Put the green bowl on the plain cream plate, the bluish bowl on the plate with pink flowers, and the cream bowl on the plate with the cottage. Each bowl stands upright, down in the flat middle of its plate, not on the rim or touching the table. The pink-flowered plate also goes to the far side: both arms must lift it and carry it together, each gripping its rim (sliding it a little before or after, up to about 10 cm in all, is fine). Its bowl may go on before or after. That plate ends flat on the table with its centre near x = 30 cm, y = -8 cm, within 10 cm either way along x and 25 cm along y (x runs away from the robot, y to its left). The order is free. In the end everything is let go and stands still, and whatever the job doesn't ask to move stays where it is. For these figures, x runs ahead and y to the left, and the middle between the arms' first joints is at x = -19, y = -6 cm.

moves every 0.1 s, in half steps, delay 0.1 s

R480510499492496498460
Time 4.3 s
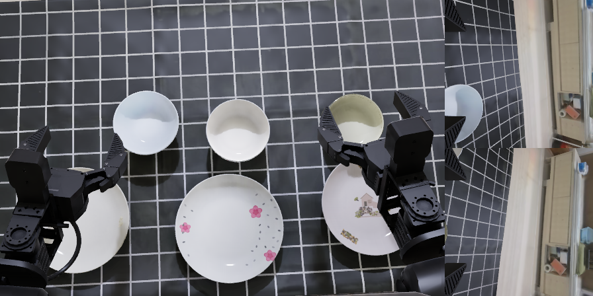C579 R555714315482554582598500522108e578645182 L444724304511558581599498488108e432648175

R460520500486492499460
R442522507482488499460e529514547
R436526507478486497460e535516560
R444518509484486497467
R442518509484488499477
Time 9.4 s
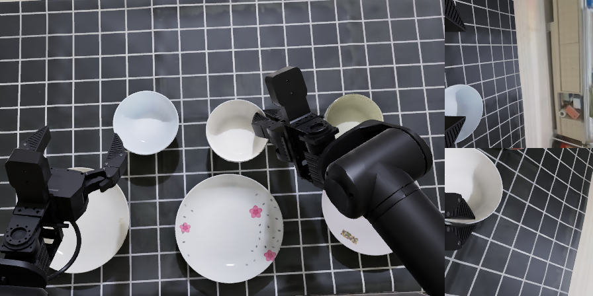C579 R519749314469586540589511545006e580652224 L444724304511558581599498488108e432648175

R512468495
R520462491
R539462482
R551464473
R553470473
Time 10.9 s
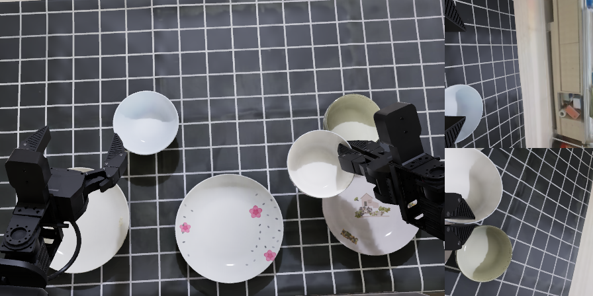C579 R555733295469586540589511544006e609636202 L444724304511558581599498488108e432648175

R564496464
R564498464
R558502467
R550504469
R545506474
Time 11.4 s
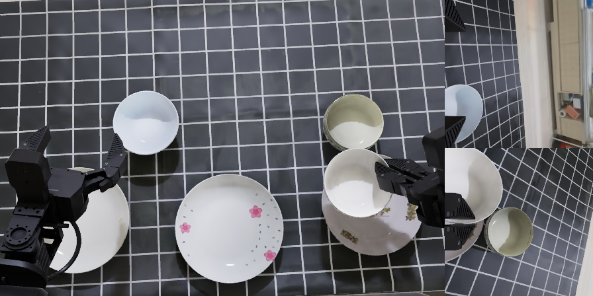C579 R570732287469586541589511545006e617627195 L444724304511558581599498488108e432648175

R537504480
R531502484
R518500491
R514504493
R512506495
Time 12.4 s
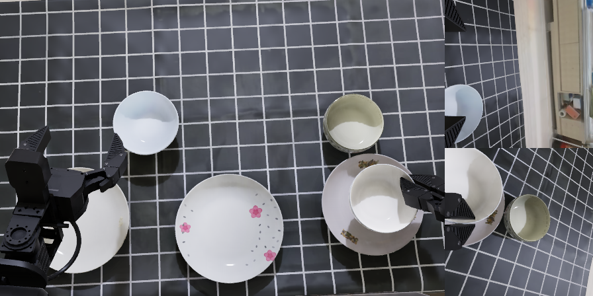C579 R580735281469586540589511544006e620622192 L444724304511558581599498488108e432648175

R506502500
hold
hold
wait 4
R498516500
R496530500
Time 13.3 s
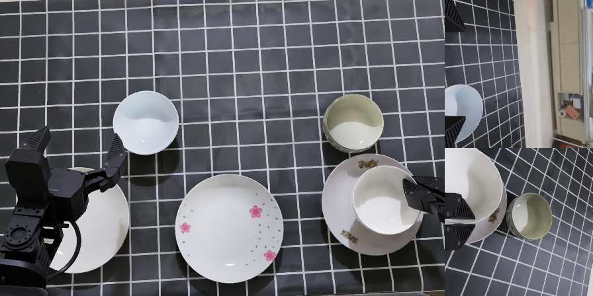C579 R581736281469586541589511545006e619622192 L444724304511558581599498488108e432648175

R492534496
R492520498
R496516500
R496518500
R496518498
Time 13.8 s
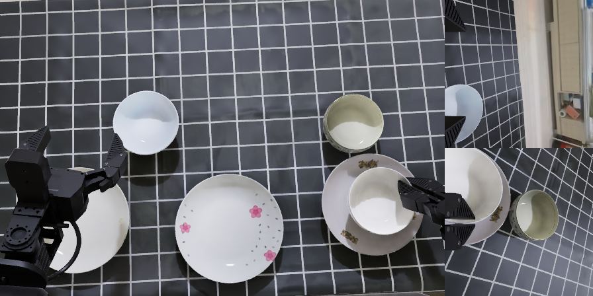C579 R581742281469586540589511545006e617626193 L444724304511558581599498488108e432648175

R496516500
R498514500
R498514500
R496514498
R496508498
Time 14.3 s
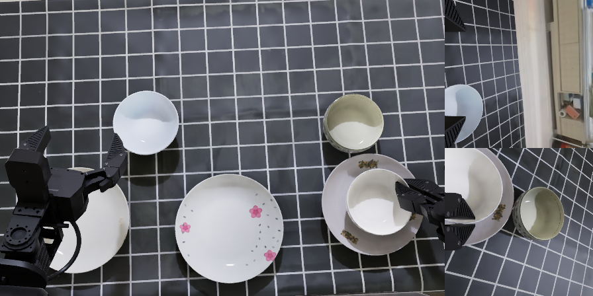C579 R581746281469586540589511545006e615628194 L444724304511558581599498488108e432648175

R496502498
hold
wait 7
R500502500500500500529
R500502500500500500529
R500502500500500500523
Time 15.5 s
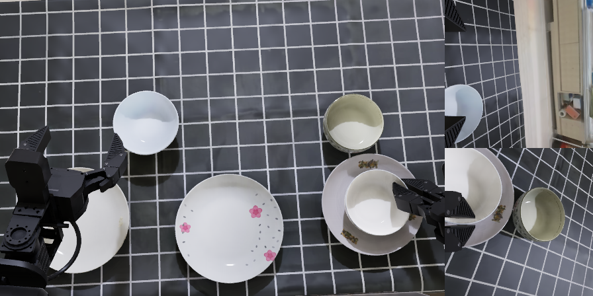C579 R580746281469586541589511545017e615628194 L444724304511558581599498488108e432648175

R502504498500500500509
hold
hold
hold
hold
R502482500 L502506508494502496460
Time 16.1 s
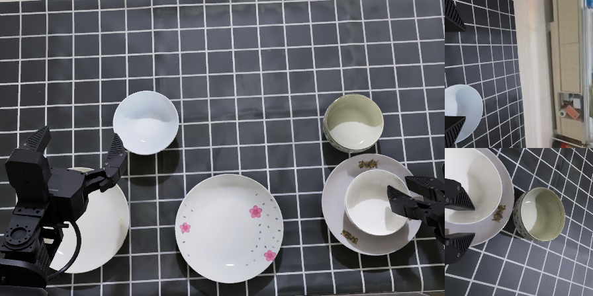C579 R580746281469586541589511545033e615628194 L444724304511558581599498488108e431648176

R504462502 L505512514486506493460
R508444504 L504512528481508491460e452510547
R508438502 L502512532479508491460e447510559
R506460500 L503506524488508495467
R506470500 L509512522483508491477
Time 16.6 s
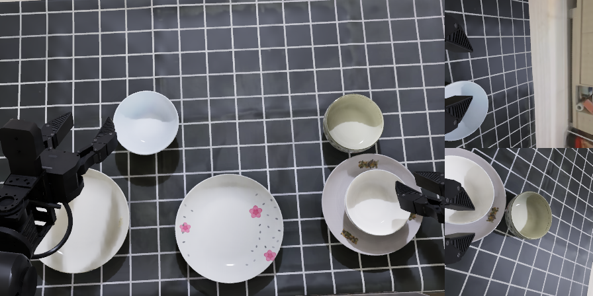C579 R581735282468586541589511545033e619622192 L446727309520568571598488483051e424650185

R504468498 L509526522475510487488
R504476502 L501508526486506495500
R502492500 L501510520488504495500
L509520512483506491500
L503516518484506493500e479502555
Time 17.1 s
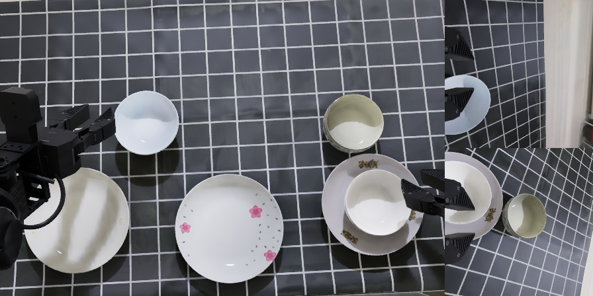C579 R581731282469586541589511545033e621619191 L448732312530576558595477481040e421652196

L503510514490504497500e482500541
L500510508492504498500
L504514502490506495500
L504514506490504495500
L502514506490504497500
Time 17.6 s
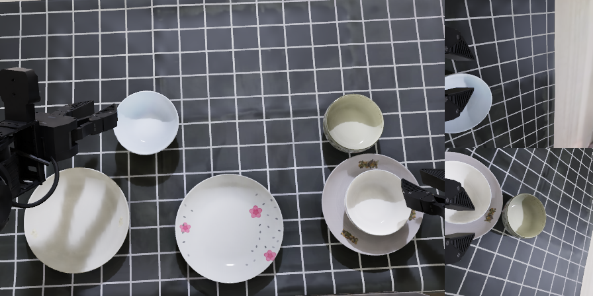C579 R582731282469586541589511545033e621619191 L448736314536580548593471479040e418652206

L506514504490504495500
L500508504494502496500
hold
hold
hold
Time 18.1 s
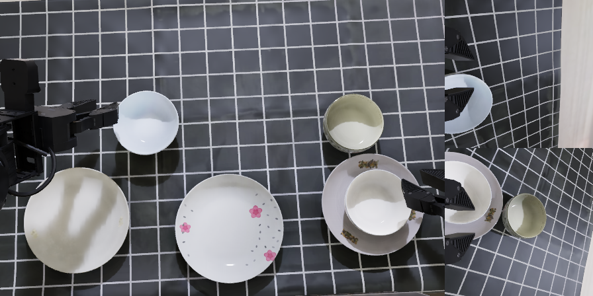C579 R582731282469586541589511545033e621619191 L449737315539581543592467479040e417652211

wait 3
L508520498
L514536495
L516536493
L512528495
L508524500
L510520499
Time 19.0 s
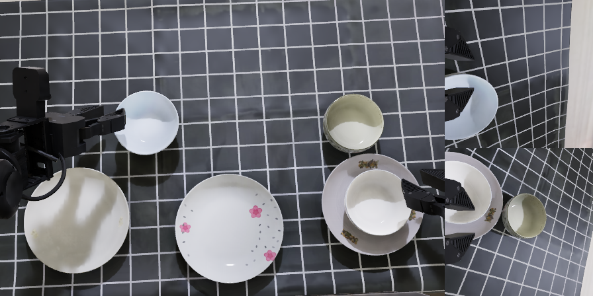C579 R582731282469586541589511545033e621619191 L451744314539581543592467479040e419653212

L508516500
L506514500
L506514500
L506514500
L506512500
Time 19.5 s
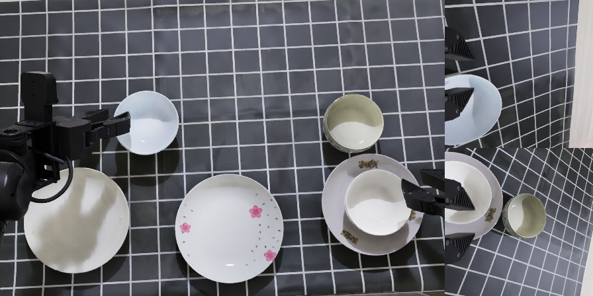C579 R582731282469586541589511545033e621619191 L453748313539581543592467479040e421654213

L504508500
L504502502
hold
hold
hold
L502498502500500500461
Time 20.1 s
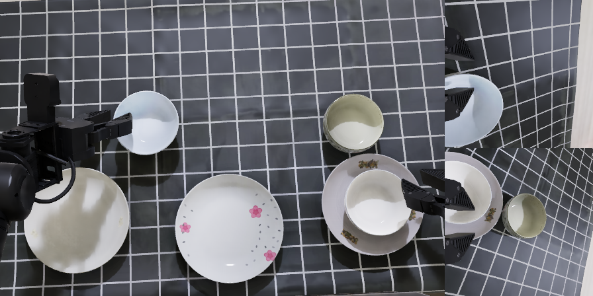C579 R582731282469586541589511545033e621619191 L453750313539581543592467479040e422654214

L500498502500500500461
L500498500500500502471
L500498500500500502490
hold
hold
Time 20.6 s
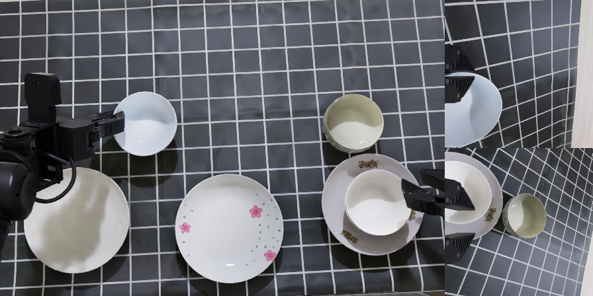C579 R582731282469586541589511545033e621619191 L453750313538582543592468479006e422654213

hold
L502488500
L504478498
L508466492502502500496
L511460483
L524460469500504500496
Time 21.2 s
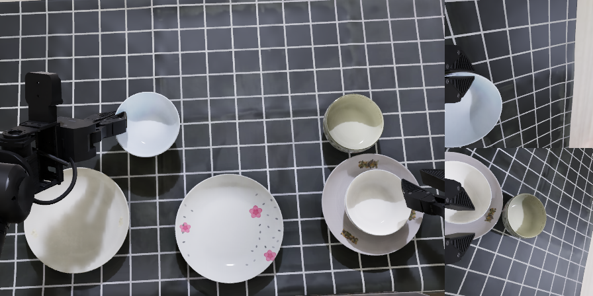C579 R582731282469586541589511545033e621619191 L456744311539582542592468478006e421653209

L536462458500506500496
L534466458502506500496
L538472456502506500496
L539478450500506500496
L545480447500506500496
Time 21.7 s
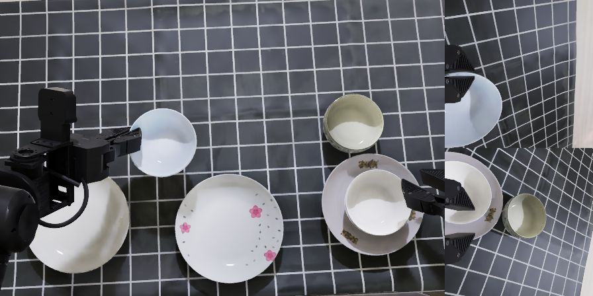C579 R582731282469586541589511545033e621619191 L464737301541582541591468474006e421653200

L547484445500508500496
L549488445500508498496
L547490445500508500496
L547492445500508500496
L551494445500508500496
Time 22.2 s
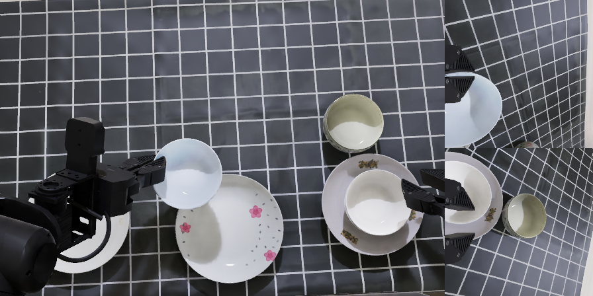C579 R582731282469586541589511545033e621619191 L475734288543582538589468468006e422651190

L547496445500506500496
L547498449500506498496
L540502456500506498496
L532502464
L526502471500504500496
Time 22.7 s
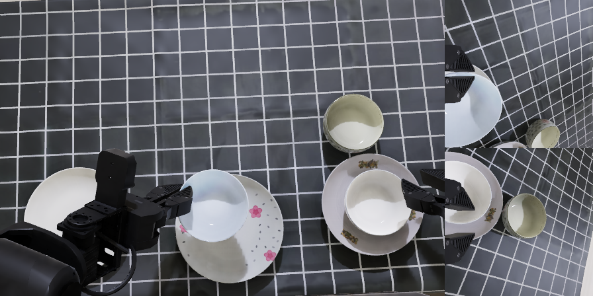C579 R582731282469586541589511545033e621619191 L487734275546582536587467463006e423649183

L523500477e492496494
L515500485e490496499
L509504489500502500496
L509506489
L507510488500502500496
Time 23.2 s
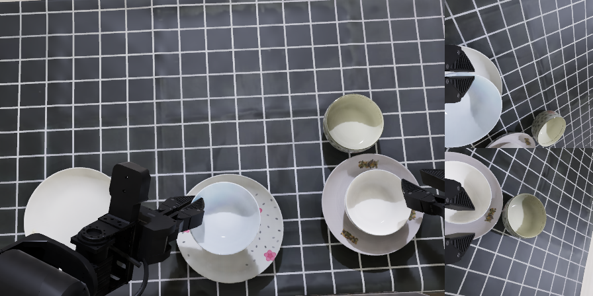C579 R582731282469586541589511545033e621619191 L490734271546581535586467462006e422648182

L507510488
L507510488
L507508490500502502496
L504506494
L502502496
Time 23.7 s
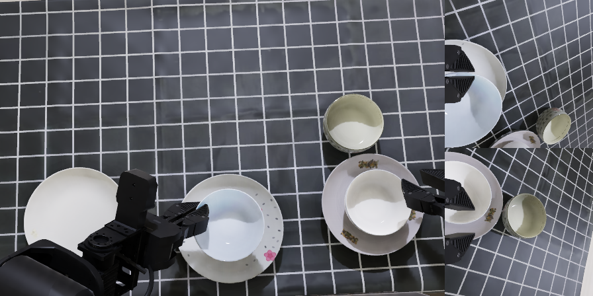C579 R582731282469586541589511545033e621619191 L492736269547582534586468460006e423648181

hold
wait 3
L500518500
L500534500
L502536496
L502522498
